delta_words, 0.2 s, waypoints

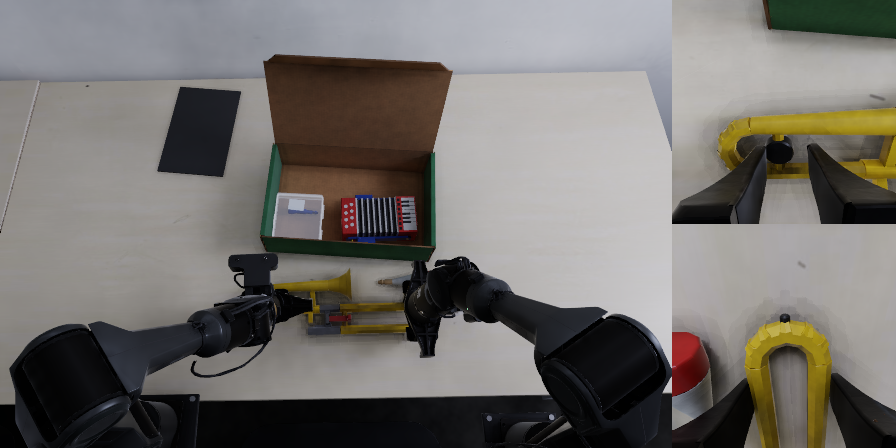R 129 895 193, -16 99 0, 2 0 -100, 55. L -130 878 218, -1 94 35, 100 0 4, 30. Camera 911, -1 92 39, 100 1 0

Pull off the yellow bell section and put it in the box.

R right 3 down 1 near 2 tipaway 0 close 41 L left 18 down 11 near 3 tipnear 2 ccw 1 tipleft 3 open 1
